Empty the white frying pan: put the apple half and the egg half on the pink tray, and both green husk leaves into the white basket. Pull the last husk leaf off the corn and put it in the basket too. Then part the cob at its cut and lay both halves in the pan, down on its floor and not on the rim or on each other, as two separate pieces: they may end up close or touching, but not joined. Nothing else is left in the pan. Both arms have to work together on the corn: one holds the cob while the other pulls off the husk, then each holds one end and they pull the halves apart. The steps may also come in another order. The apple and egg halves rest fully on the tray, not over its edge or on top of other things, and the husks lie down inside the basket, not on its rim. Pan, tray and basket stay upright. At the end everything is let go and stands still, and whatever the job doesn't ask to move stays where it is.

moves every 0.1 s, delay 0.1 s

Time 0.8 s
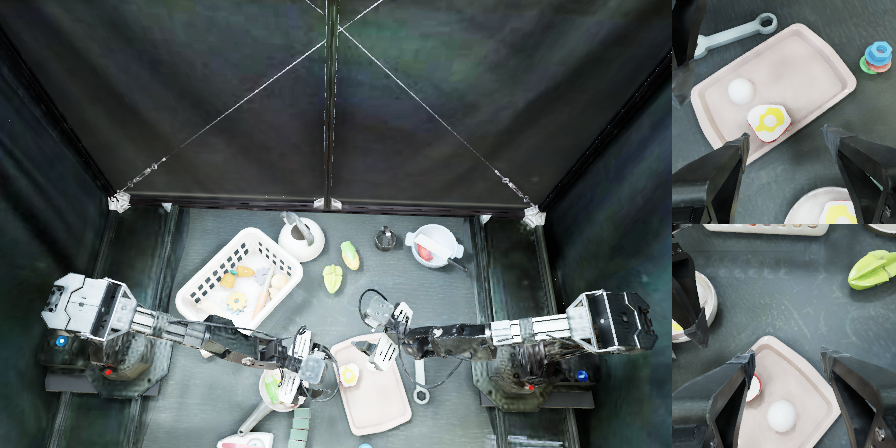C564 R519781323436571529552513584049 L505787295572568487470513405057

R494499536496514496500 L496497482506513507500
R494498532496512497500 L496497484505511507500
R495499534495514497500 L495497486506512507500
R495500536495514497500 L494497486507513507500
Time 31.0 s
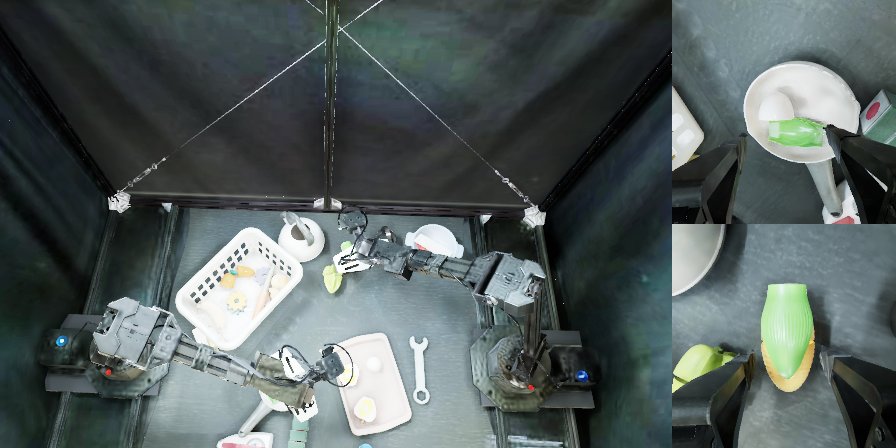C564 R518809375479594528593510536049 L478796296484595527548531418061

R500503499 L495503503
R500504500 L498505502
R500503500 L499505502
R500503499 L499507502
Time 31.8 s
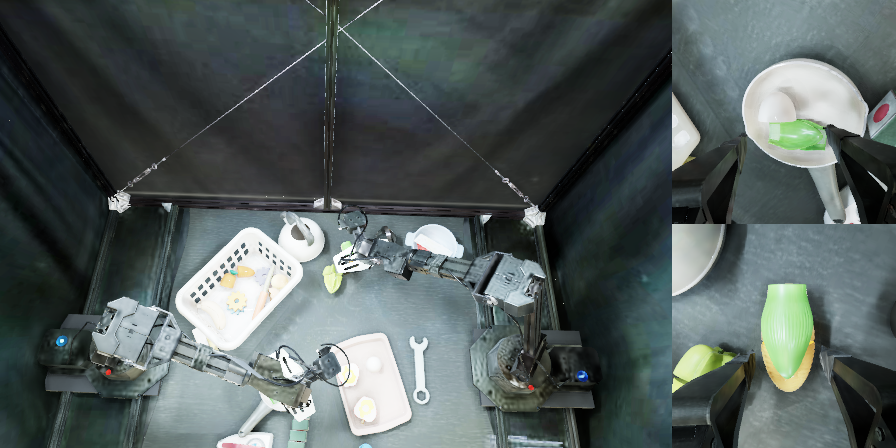C564 R518810375479594528593509537049 L477799297485595526549530418061

R501503500 L498503503
R500503499 L499502503
R500503499 L499502503
R500503500 L499502503
R500503499 L499502503
R500503499 L499502503
R500503499 L499502502
R501503500 L499502502
R500503499 L499502501
R500503499 L499502501
R499502499 L499502501
L499502501
L499501501
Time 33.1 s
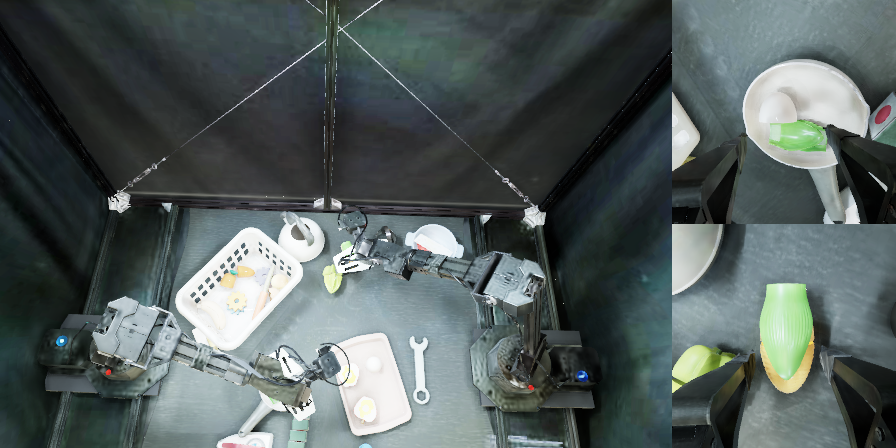C564 R518810375479594528593509537049 L477799297485595526549530418061

hold
hold
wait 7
L499503501500500500484
L498506502500500500484
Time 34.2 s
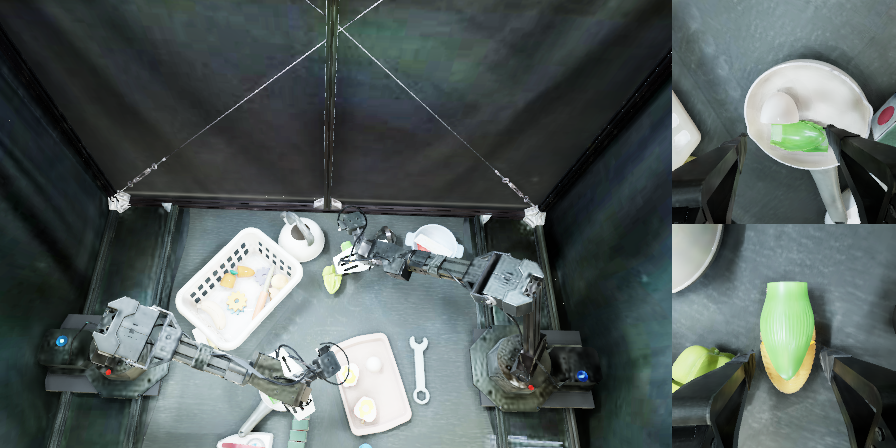C564 R518810374480594528593509537049 L476799297484595527549531419057

L497507503500501500490
L497507503
L497507503
L498507504
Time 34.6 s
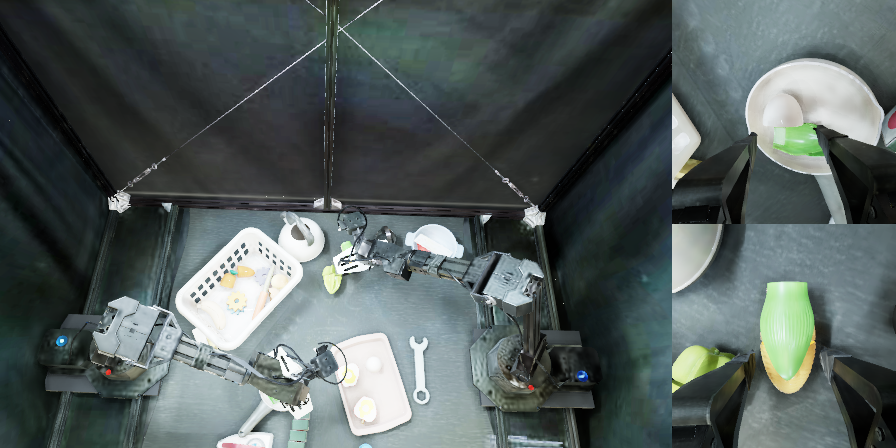C564 R518810374480594528593509537049 L475802298484595527549531419044

L499504502
L500505502
L500506502
L500507502
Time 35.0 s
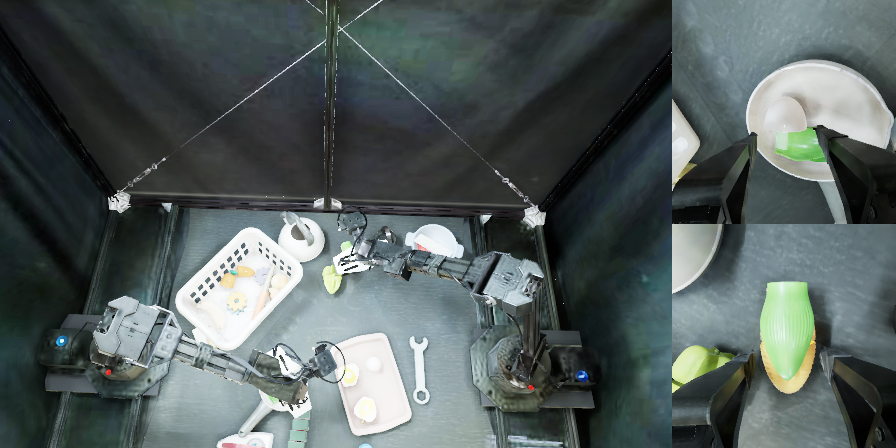C564 R518810374480594528593509537049 L474804299484595527549531418044

L499509503
L499509502
L499509502
L499507502
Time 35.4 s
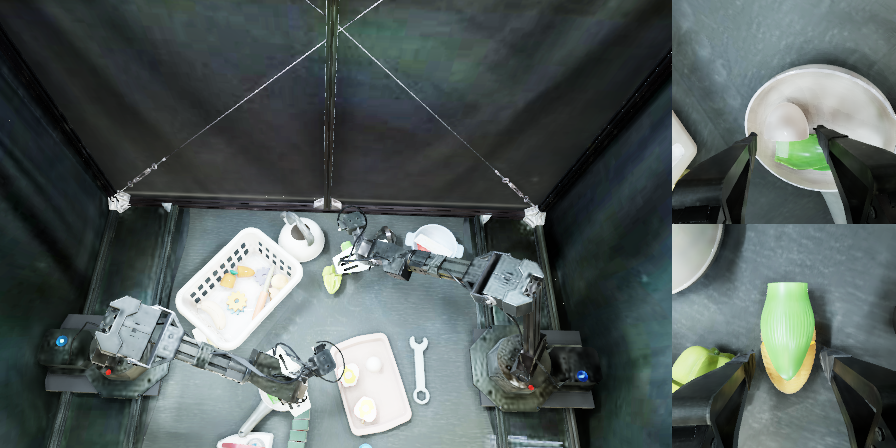C564 R518810374480594528593509537049 L474807300484595527549531418044

L499508503
L500508502
L499508502
L499505501
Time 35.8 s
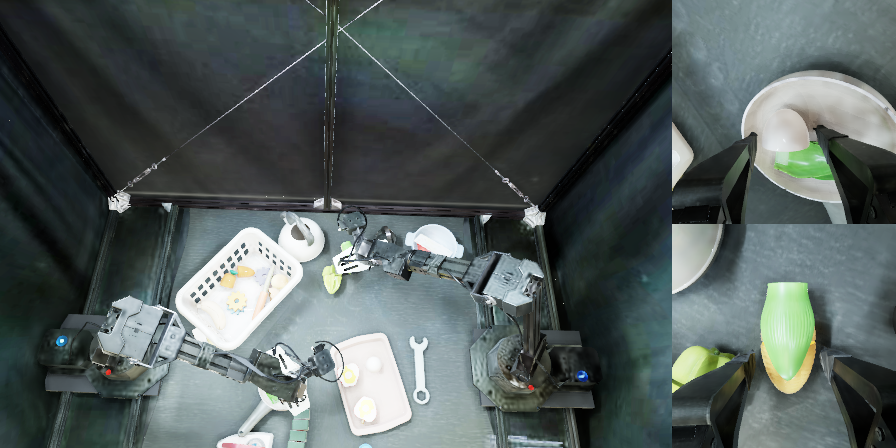C564 R518810374480594528593509537049 L474809300484595527549531418044

L500503501
hold
hold
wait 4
R501500501500500500462 L500500500500501500474
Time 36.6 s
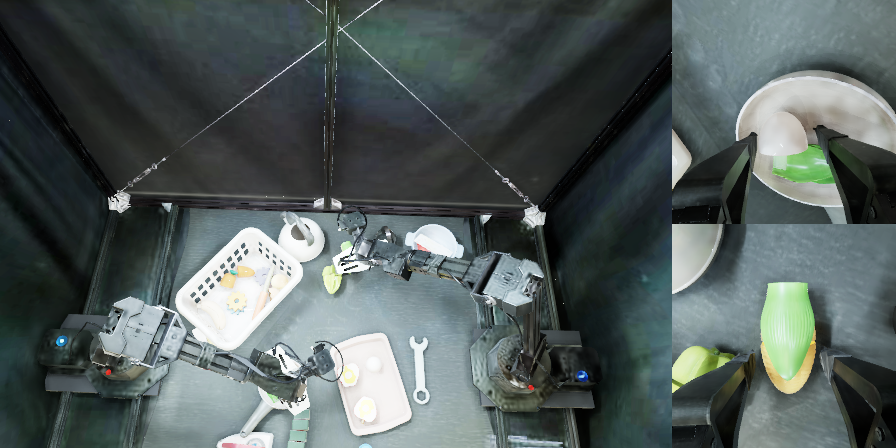C564 R518810374480594528593509537049 L474810301484595527549531418044

R501500501500500500462 L500500500500501500474
R501500500499500500476 L499500500500501500485
R501500500500500500478 L500500499500501500486
R501500500500500500478 L500500499500501500486
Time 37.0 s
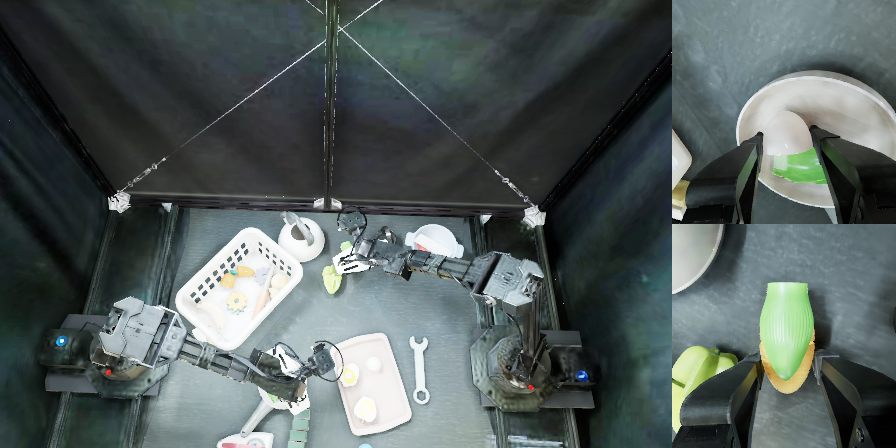C564 R518810374479594528593509537033 L474810301485595527549531418033

R501500500500500500478
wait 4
R502488499 L501488498
R503476497 L501476496
R503464495500499500490 L512467494498503499490
R501459493500497501490 L525462491496505496490
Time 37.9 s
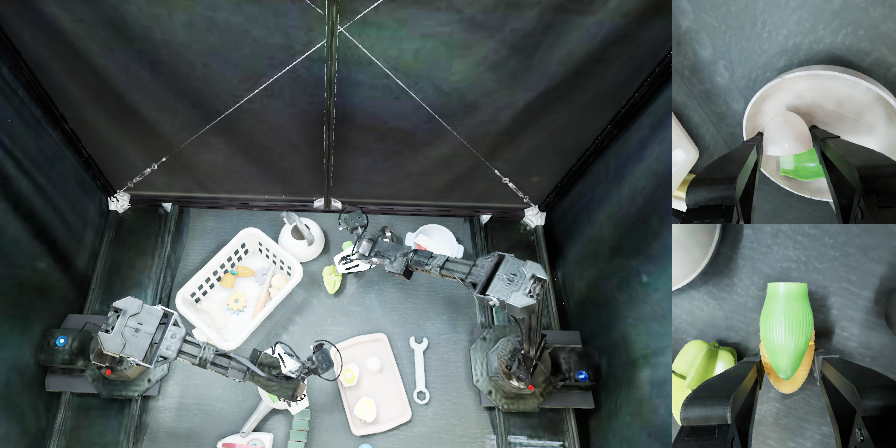C564 R520806373481594527593508536033 L473806301483594528547533418033

R499468490497492500490 L536472492495509495490
R498479488495488500490 L543481493494512493490
R498487490495488500490 L539491495494511494490
R498490490495488501490 L540495497494511495490
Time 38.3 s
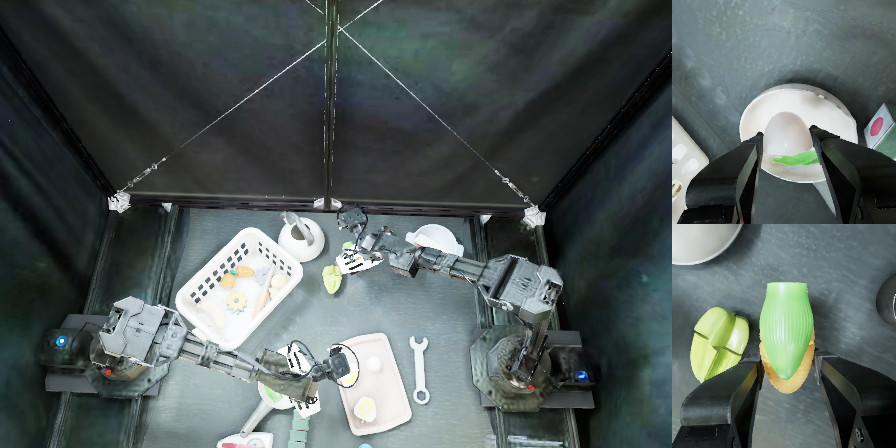C564 R520800368480596519587508548033 L485799299491597524536526410033

R498490490494487502490 L544496496494512494490
R497490491495488503490 L542495496494511494490
R496489490495488504490 L542495495494512494490
R495487489494487504490 L545495495494513494490
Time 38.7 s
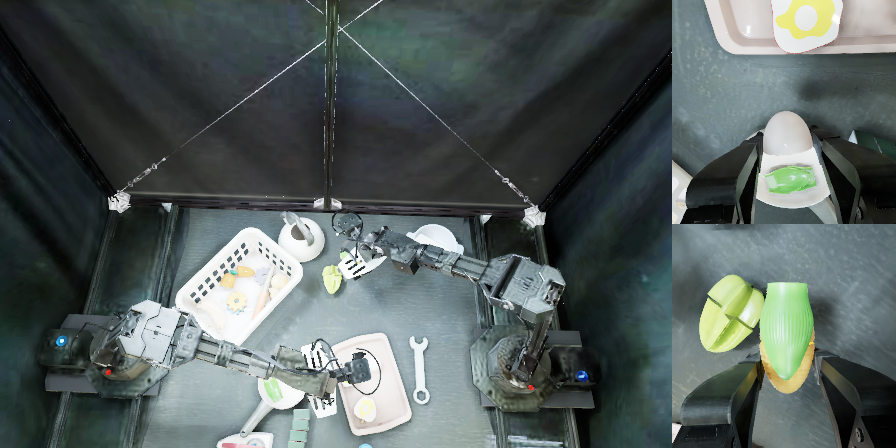C564 R519799364477597509578513561033 L498800298498598519522519404033

R495487490495488504490 L542495496494512494490
R494486490496488506490 L542494496494511494490
R493485490496487507490 L545493496493512494490
R494486490496487507490 L542492496494511494490
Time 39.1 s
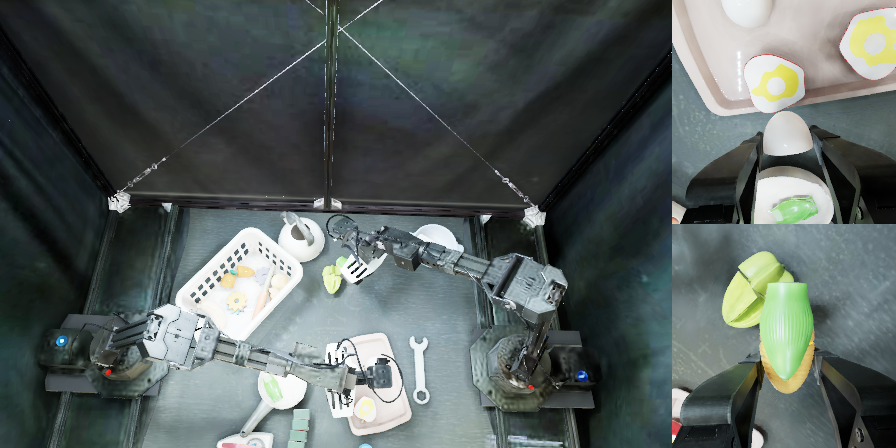C564 R518797359473596500567519571033 L510800297505599514508513401033

R494485490496487507490 L542492495494512494490
R493483489496486508490 L544491495493513493490
R493483491496488508490 L539491495494511494490
R491481491497488510490 L533493497494510494490
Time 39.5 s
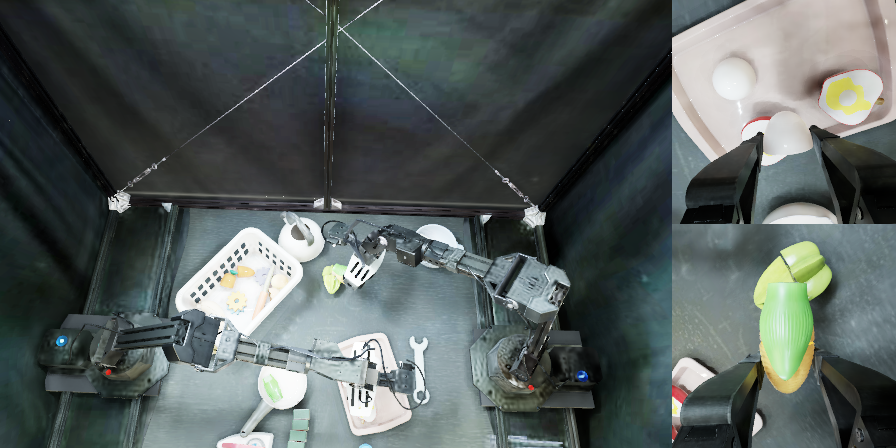C564 R516794354467594488550528582033 L525801296511599505491506401033

R489478489497486513490 L530494496494510494490
R489478489497486513490 L525499496495507495490
R491481490497488511490 L520502497497503496490
R494486495498493507490 L512499498498501497490
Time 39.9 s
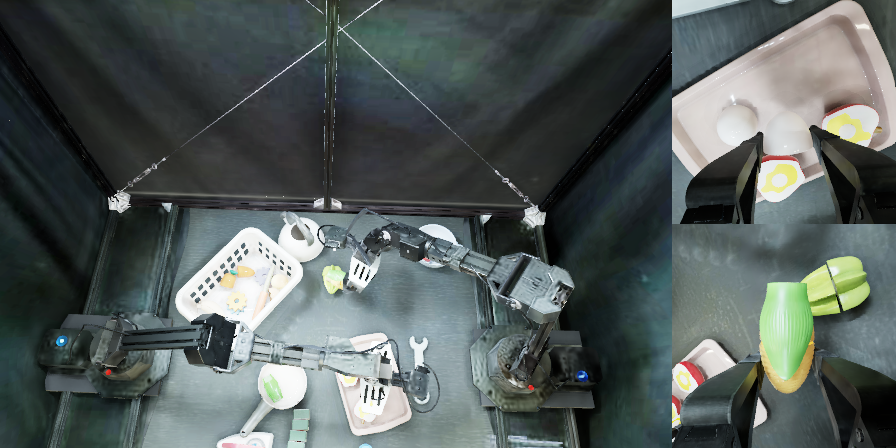C564 R514790350460589479533535588033 L532803295513599501483503402033

R496488498499496505490 L508498497498501497490
R496489500500497505490 L506498497498501497490
R496489501500498505490 L506500498499500497490
R497489501500499504490 L505500499
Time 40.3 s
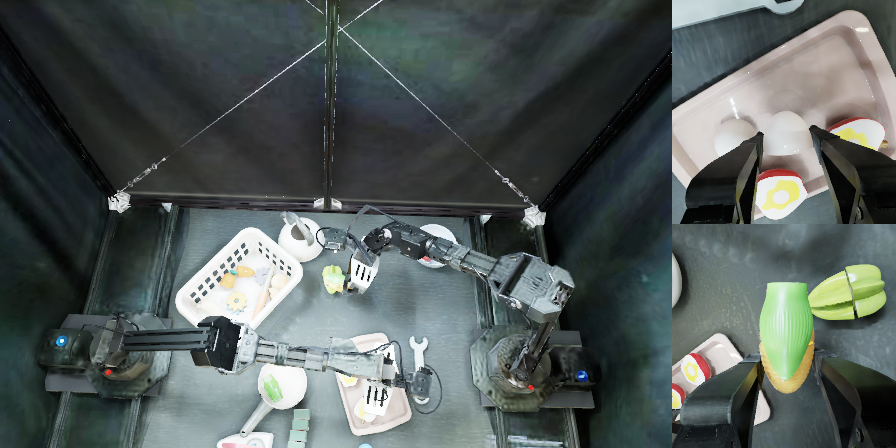C564 R513789349458587475526538589033 L533806295514599500482502402033

R498491502 L503501499
R498492502 L503502499
R498492503 L503501499
R498492502 L503500499
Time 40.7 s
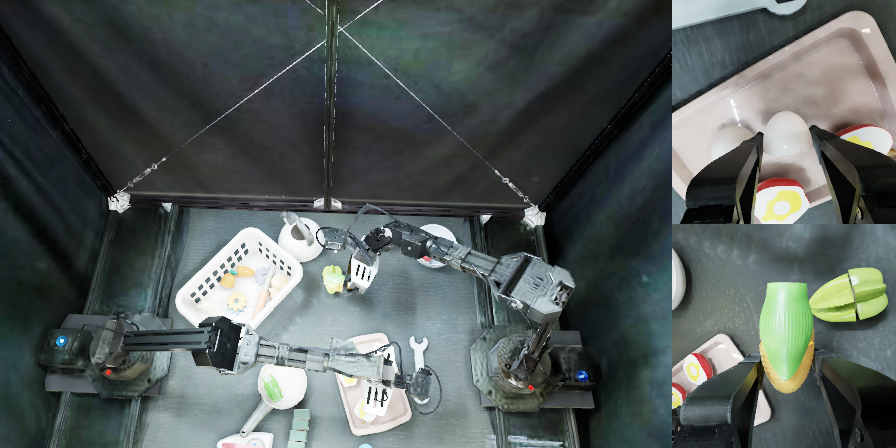C564 R513788348457587475525538589033 L534809295514599500482503402033

R498492502 L503497499
R498492502 L503494499
R498492503 L503494498
R498492503 L503493499
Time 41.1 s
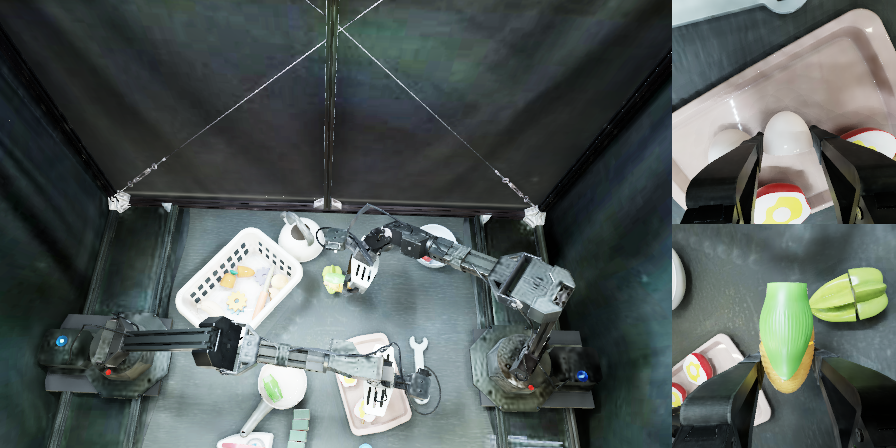C564 R513788348457586475525538589033 L534810295514599500482503402033

R498494502 L503493499
R498494501 L503492499
R498494501 L503494499
R498494502 L503493499
R499495501 L503493499
R498495502 L503493499
R498495501 L503493499
R498495501 L503493499
R499495501 L503493498
R498495501 L502493498
R498495501 L503494498
R499495501 L502494499
R498495502 L502494499
R498495502 L502494499
R498495501 L502494499
R499495501 L501494499
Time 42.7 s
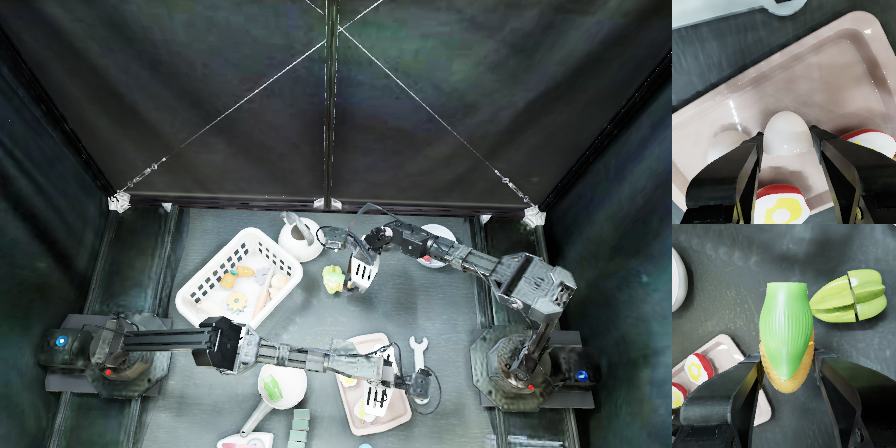C564 R513787349456586475525538589033 L534810295515599500482502402033

R499495501 L502494500
R499495501 L502493499
R499496501 L502494499
R499496501 L502494500
R499497501 L502494499
R499497501 L501494499
R499498501 L502494499
L502493499
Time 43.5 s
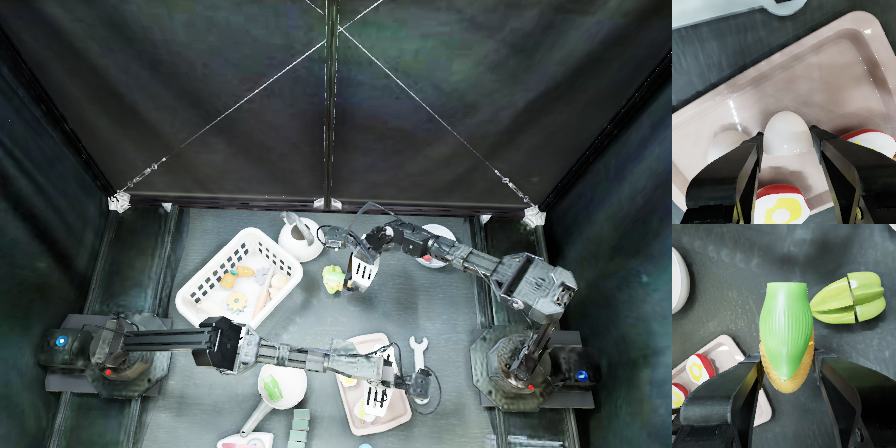C564 R512786349455586475524539589033 L534810295515599500482502402033

L502494499
L502494499
L502494499499500499514
L502494500499500499514
L502494499500500499510
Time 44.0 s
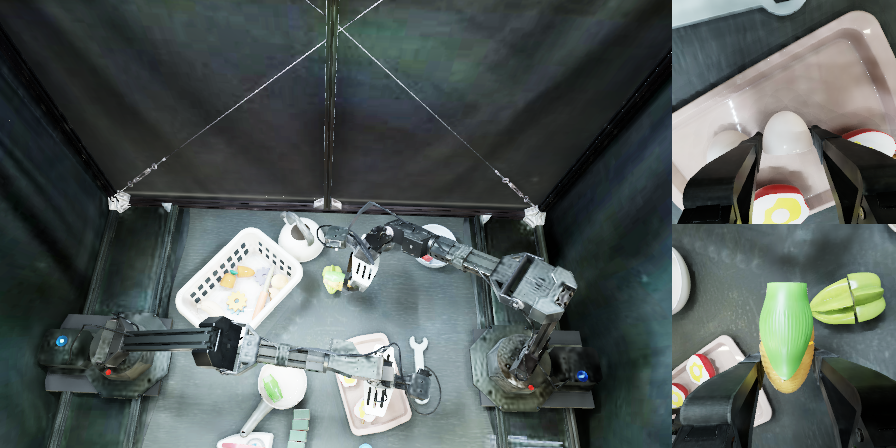C564 R512786349455586475524539589033 L534810295515599499482502402045

L502494500
L503493500
L503494499
L502495499
R498496498500497503490 L502482499
R496493496500494506490 L503470499
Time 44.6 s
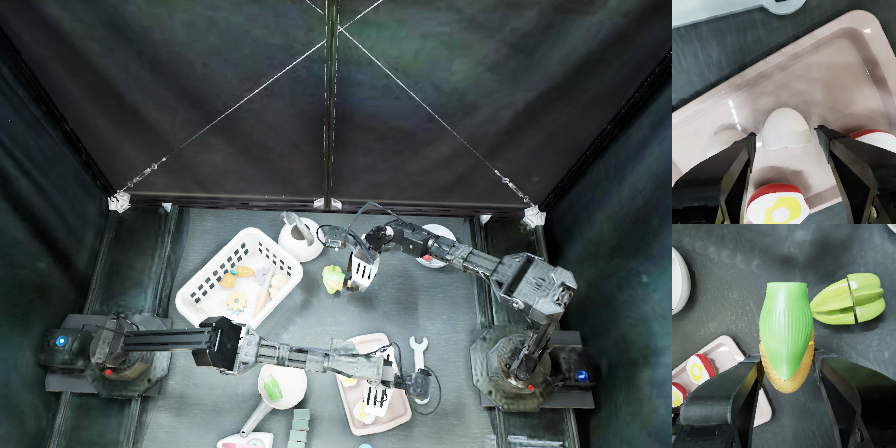C564 R512786349455585475522538590033 L534810295514599499482502402046

R493489493499490510490 L494462499500503499500
R492487490499487512490 L484461499500506499500
R492487490499488512490 L472467497500510499500
R493489491498490511490 L465475497500512499500
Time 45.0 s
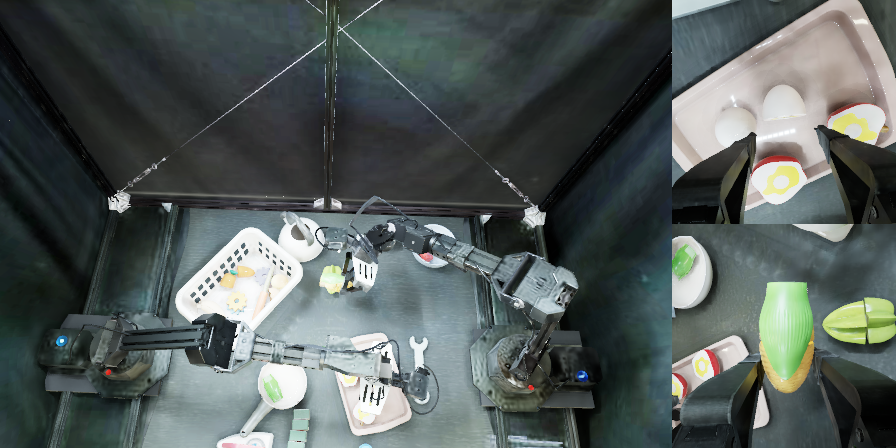C564 R509782346448579468503540592033 L528801296512599499476502403046

R493489492498491510490 L460484496501513500500
R493490493499492510490 L458488494501514501500
R492491493499492511490 L458489492501514501500
R493491493499492511490 L458490493500514501500
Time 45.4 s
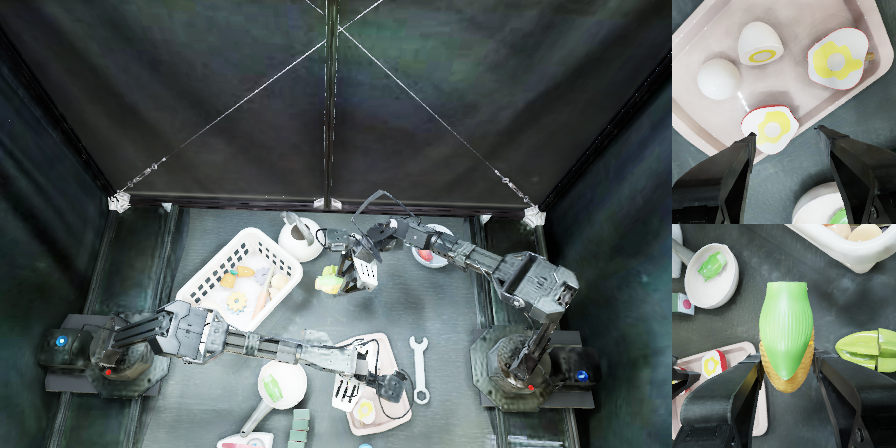C564 R507777344441571462487538591033 L514799296510600499461503408046

R494492494499492511490 L458491493500514501500
R494494495499493511490 L458492494501514502500
R493495495499493511490 L457493494501514502500
R494498495499493510490 L457494493501514502500
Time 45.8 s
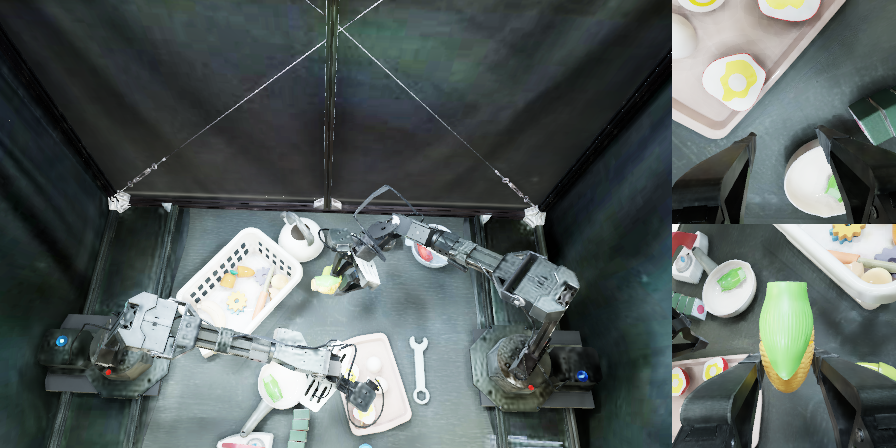C564 R504773343435562457471532590033 L499797295507600499446503416046

R494499496499494510490 L457495494501513502500
R494499496498494511490 L457495495501514502500
R494500497498494511490 L457496496501514502500
R494502498498495510490 L459497496501513502500
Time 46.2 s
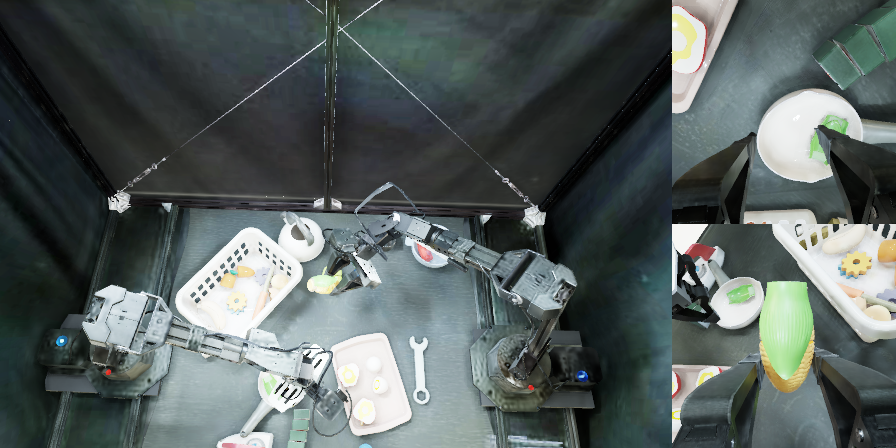C564 R501770342430553453459524588033 L485796294504600500433502426046

R495502499498496509490 L464498495501512502500
R496503499498497506490 L473499496500509501500
R496503500499498507490 L479504496500507501500
R495502500499498509490 L483508497500505501500
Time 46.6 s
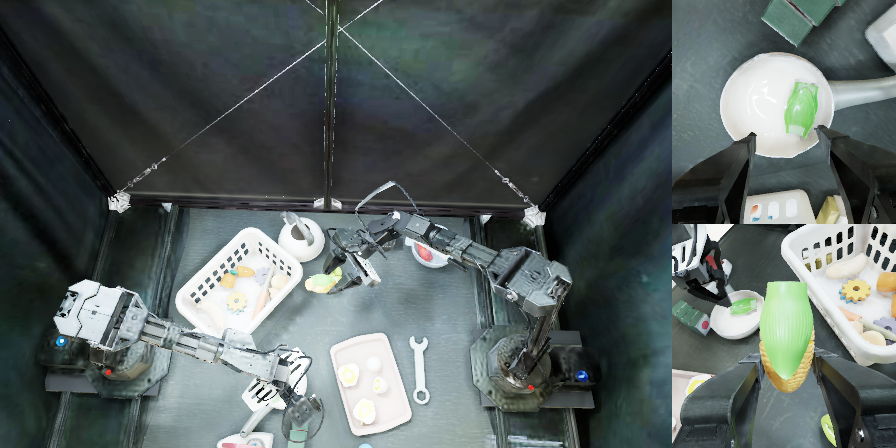C564 R500768342427546450453518586033 L475795294503600500426502433046

R496503500499498508490 L485509497500505501500
R498504499498498506490 L488508497500504501500
R500506498497499502490 L491506497500503501500
R500508499497499502490 L495506497
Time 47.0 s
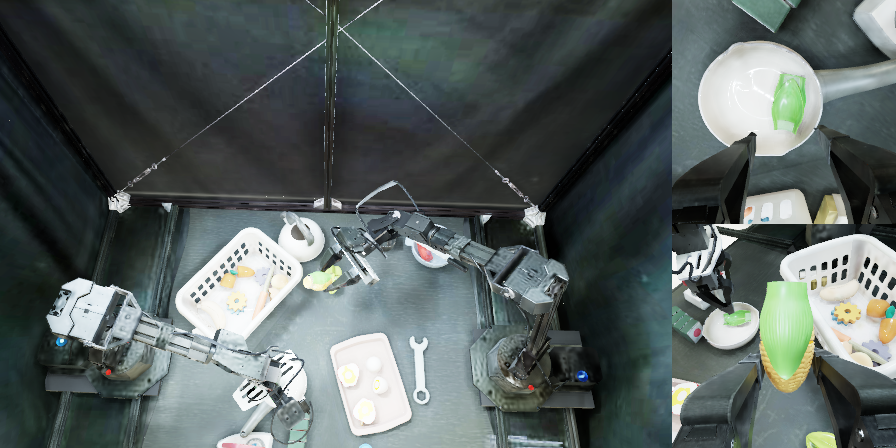C564 R498766343423539450449509585033 L471798294502600500423502436046

R499508499498499503490 L497508497
R499507499498499504490 L497509497
R499506499498499504490 L497511497
R501508499497499501490 L497510497
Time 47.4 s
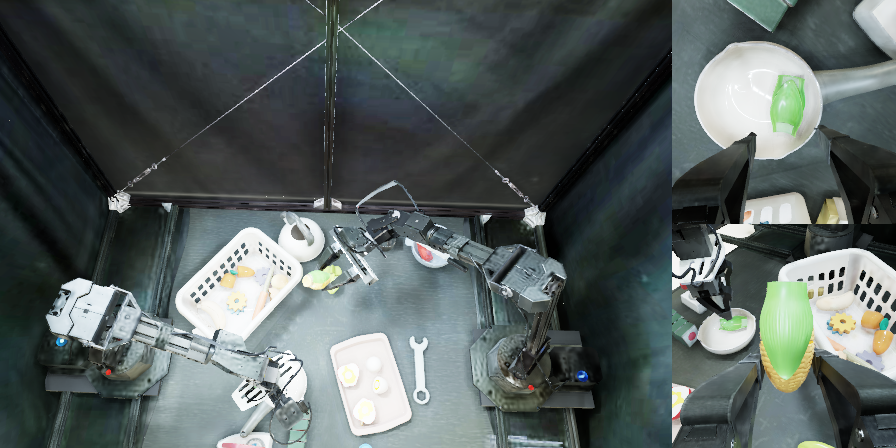C564 R497765343421534449447503585033 L471799294503600500423503437046

R501509498496499500490 L497508497
R500508498497499501490 L496507497
R500508498497499501490 L496507497
R501508498497500500490 L496507497
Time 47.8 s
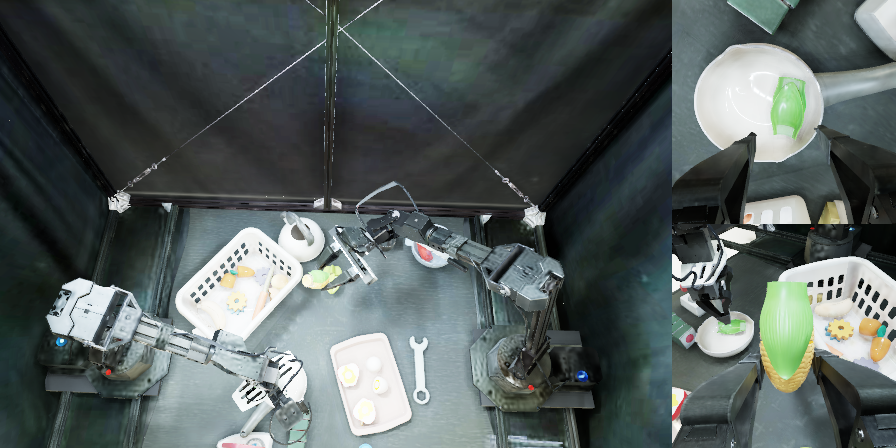C564 R496765344420532448446501584033 L471800293504600500423503437046

R502508498497500499490 L496507498
R502509498497500498490 L496507498
R502509498496500497490 L496507498501501503500
R502509498496500497490 L498504498
